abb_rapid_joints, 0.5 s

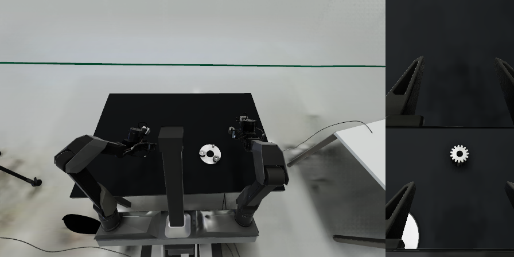R joints -3 70 -43 -11 0 0, 381 -346 158, 75 -3 -66, -4 -100 1, 94. L joints -33 80 -38 -18 13 5, 340 179 100, 60 -27 -76, -41 -91 -1, 72. Camera -128 -49 930, 56 -3 -82, -3 -100 2
T_ROB_R: MoveAbsJ [-3.3,69.7,-43.4,-10.8,0.4,0.5], vmax, fine, tool0;
T_ROB_R: g_MoveTo 93.6;
T_ROB_L: MoveAbsJ [-33.1,79.9,-37.6,-17.9,13.4,5.1], vmax, fine, tool0;
T_ROB_L: g_MoveTo 71.5;

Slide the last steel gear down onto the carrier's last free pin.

T_ROB_R: MoveAbsJ [-4.3,93.1,-57.2,-14.4,1.3,1.0], vmax, fine, tool0;
T_ROB_L: g_MoveTo 71.7;
